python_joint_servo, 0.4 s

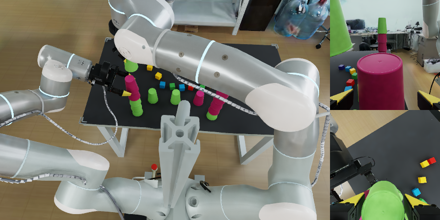R joints 67 -66 -12 68 -14 15 8, 510 240 367, 15 23 -96, 83 -56 0, 47. L joints 60 7 -44 136 -27 28 125, 451 245 238, -9 -94 -34, -100 9 0, 84. Camera -90 49 962, 50 3 -86, 6 -100 0
right.servo_j([1.161, -1.148, -0.215, 1.180, -0.242, 0.262, 0.145])
right.gripper.move(0.047)
left.servo_j([1.049, 0.115, -0.768, 2.372, -0.479, 0.483, 2.183])
left.gripper.move(0.084)

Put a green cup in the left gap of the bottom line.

right.servo_j([1.117, -1.109, -0.246, 1.315, -0.263, 0.377, 0.119])
right.gripper.move(0.041)
left.servo_j([1.077, 0.043, -0.767, 2.386, -0.433, 0.550, 2.202])
